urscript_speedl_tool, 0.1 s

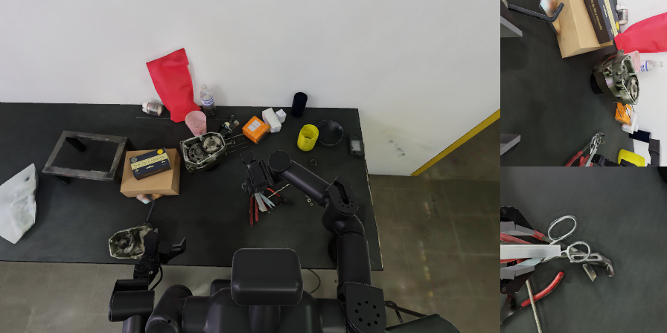R 22 1146 391, 1 100 1, 93 -1 36, 39. L -299 1082 207, 23 58 78, 96 2 -29, 107. Camera 1219, 0 91 41, 100 0 0

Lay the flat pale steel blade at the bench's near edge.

speedl(in_tool([0.007, 0.005, 0.050, -0.03, 0.02, 0.00]), a=5) # right
rq_move(165) # right
speedl(in_tool([0.000, 0.000, 0.000, 0.00, 0.00, 0.00]), a=5) # left
rq_move(0) # left
